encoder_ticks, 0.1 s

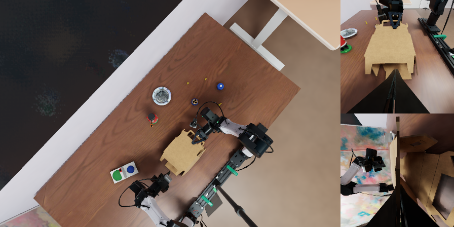R joints 1 100 35 -4 -73 21, 267 -91 93, 10 95 -28, -2 -28 -96, 4. L joints 5 101 57 -61 59 107, 261 135 117, -4 -86 -51, -100 5 1, 0. Camera 358 -5 1345, 10 -9 -99, -75 -66 -1
2056,3189,2446,1999,1214,2287,4,2107,3198,2698,1356,2714,3261,0

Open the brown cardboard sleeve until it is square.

2055,3192,2450,1995,1216,2282,0,2107,3198,2698,1356,2714,3261,0
